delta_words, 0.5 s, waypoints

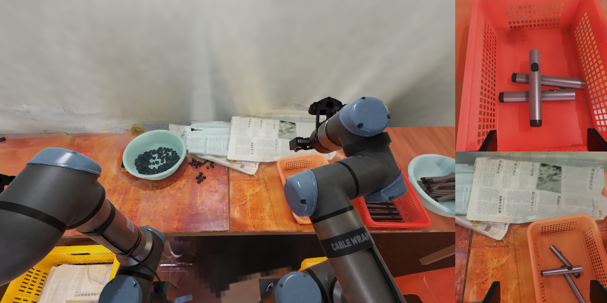R 257 551 467, 1 88 48, 100 -1 0, 88. L -763 826 426, -7 86 51, 99 0 15, 88. Camera 964, 0 77 64, 100 0 0

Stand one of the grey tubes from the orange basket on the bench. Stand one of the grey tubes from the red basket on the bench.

L left 5 down 8 near 5 cw 1
